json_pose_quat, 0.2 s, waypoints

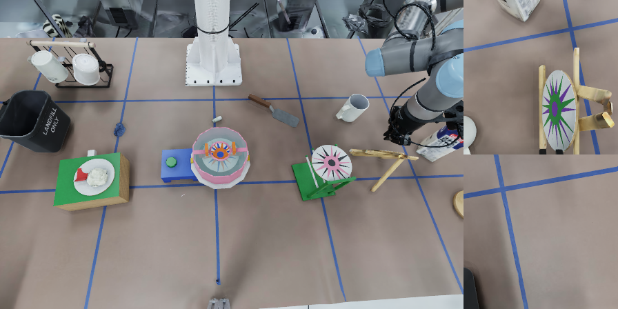R 429 -867 207, -11 -3 -99, -18 -98 4, 87. L 525 564 204, -7 20 -98, 98 -16 -10, 12. Camera 852 -1 823, -41 6 -91, 6 100 4
{"right": {"position": [0.429, -0.867, 0.207], "rotation": [0.018, 0.994, -0.092, -0.053], "gripper": 0.087}, "left": {"position": [0.525, 0.564, 0.204], "rotation": [0.098, -0.762, -0.639, -0.038], "gripper": 0.012}}

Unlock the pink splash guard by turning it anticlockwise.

{"right": {"position": [0.433, -0.849, 0.207], "rotation": [0.022, 0.994, -0.096, -0.053]}, "left": {"position": [0.525, 0.563, 0.205], "rotation": [0.097, -0.762, -0.639, -0.038], "gripper": 0.013}}
